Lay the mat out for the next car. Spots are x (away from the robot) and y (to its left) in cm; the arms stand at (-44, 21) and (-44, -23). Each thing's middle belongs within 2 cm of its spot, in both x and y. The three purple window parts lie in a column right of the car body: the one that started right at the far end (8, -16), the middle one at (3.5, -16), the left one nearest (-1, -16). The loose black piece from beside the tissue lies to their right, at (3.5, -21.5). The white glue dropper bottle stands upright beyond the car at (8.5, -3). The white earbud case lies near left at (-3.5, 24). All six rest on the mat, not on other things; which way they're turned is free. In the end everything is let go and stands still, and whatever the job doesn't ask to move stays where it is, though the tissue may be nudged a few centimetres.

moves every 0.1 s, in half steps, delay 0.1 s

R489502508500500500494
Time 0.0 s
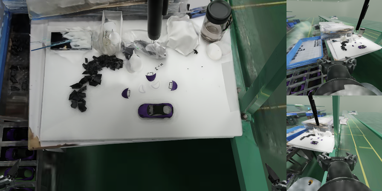C571 R585715285478560577596501527102e578673141 L415715290520559578597500475102e413666141

R479504516500502500494
R459506530502502500485
R446506539502504502488e523510516
R437506542503504504481e530512521
R434508539500500502486
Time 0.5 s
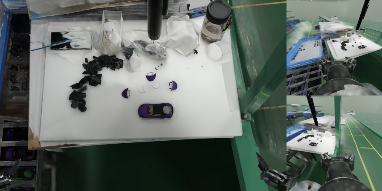C571 R577718292481560578597501523083e579677145 L415715290520559578597500475102e413666141

R436508540502502502480
R437506544504502499486
R437508542502502502481e516536542
R437506544503504504488e541528547
R441512546500502500484
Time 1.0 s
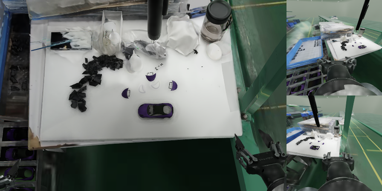C571 R564720302484559579598500519057e582685153 L415715290520559578597500475102e413666141

R446516547498502500490
R453516552498502500488e596516598
R455520555498502498492e579520605
R464520560497502496492
R467520561498502498495
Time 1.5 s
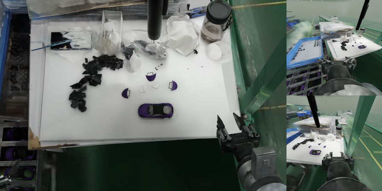C571 R553724315488560579599501514039e600690174 L415715290520559578597500475102e413666141

R476520566498504498500
R480522565496504499500e519518602
R484522566496504499500e515514601
R488520567498504498500
R488522567496506499500
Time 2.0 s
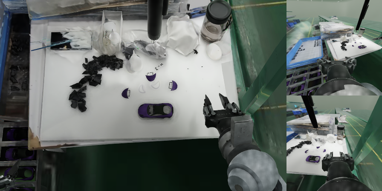C571 R547730332492563577599501510035e604696200 L415715290520559578597500475102e413666141

R486522568494506499500e490512589
R486520568496506499500e490508585
R486520568496506499500
R484522566496506499500
R487520561496506501500
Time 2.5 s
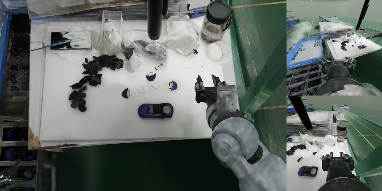C571 R544735348497566575600500504035e600699219 L415715290520559578597500475102e413666141

R491516540e502490553
R494514532498502498500e511484549
R498510533497502496500
R496510531
R495508525498502500500e507484539
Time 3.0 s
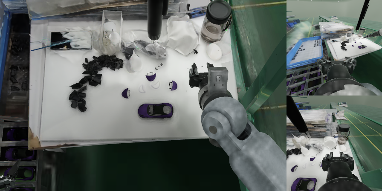C571 R542738357498568573600501502035e598698230 L415715290520559578597500475102e413666141

R495510519e518476539
R503502514
R504504509
R500504510500502500500e516478530
R499504514e519472537
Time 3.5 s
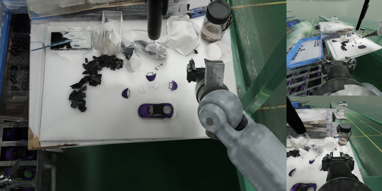C571 R540740360498569573600502501035e600695237 L415715290520559578597500475102e413666141

R503502516500502498500
R503504514
R500504508e508484521
R496502503e512484518
R505500503
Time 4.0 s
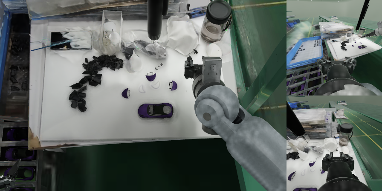C571 R540740363499569572600502500035e602691242 L415715290520559578597500475102e413666141

R504500501
hold
hold
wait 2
R502510510500500500494
R504520520498500500494
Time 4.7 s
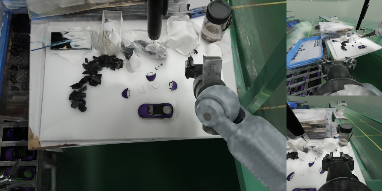C571 R541741363499569572600501500033e603690243 L415715290520559578597500475102e413666141

R505516515498500498495e506482523
R500512512500500498490e509480525
R503512516502500498492
R505516513500500500495
R502514512
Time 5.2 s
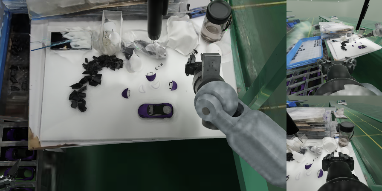C571 R542745367500569572600501500022e603687247 L415715290520559578597500475102e413666141

R500512510e506484519
R498510509e506482521
R504510509
R503512507
R501510504
